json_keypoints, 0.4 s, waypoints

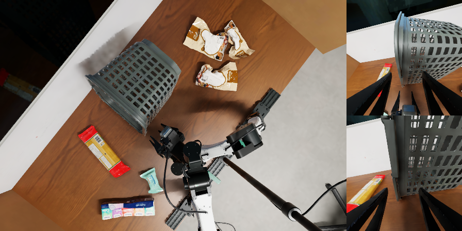R 347 118 166, 99 -5 -15, -7 -98 -17, 57. L 348 81 374, 93 1 -38, -7 -98 -18, 57. Camera 324 25 1275, 2 -3 -100, -79 -61 0
{"right": {"points": [228.8, 123.9, 183.8, 350.2, 156.0, 172.5, 344.4, 79.9, 159.7]}, "left": {"points": [236.4, 80.6, 419.4, 344.9, 43.6, 367.2, 350.1, 119.1, 381.2]}}

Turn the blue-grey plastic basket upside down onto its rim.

{"right": {"points": [270.2, 137.4, 174.1, 390.9, 171.7, 161.3, 386.4, 94.9, 149.7]}, "left": {"points": [276.9, 96.4, 398.5, 384.4, 58.3, 344.5, 390.7, 134.8, 359.6]}}
